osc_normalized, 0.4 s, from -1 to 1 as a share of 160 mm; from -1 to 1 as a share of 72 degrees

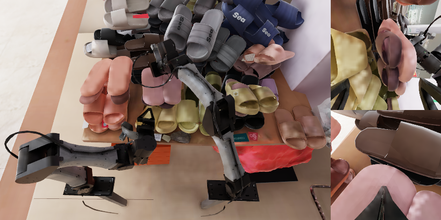R 512 44 200, 55 48 -69, 55 -82 -14, 0. L 245 52 181, 98 -9 -16, 16 -5 99, 98. Camera -134 -35 881, 52 3 -86, 3 -100 -1

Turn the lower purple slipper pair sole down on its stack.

[0.058, 0.000, -0.062, 0.002, 0.005, 0.001, 1.00, 0.031, -0.008, -0.006, 0.004, 0.005, 0.001, -0.99]
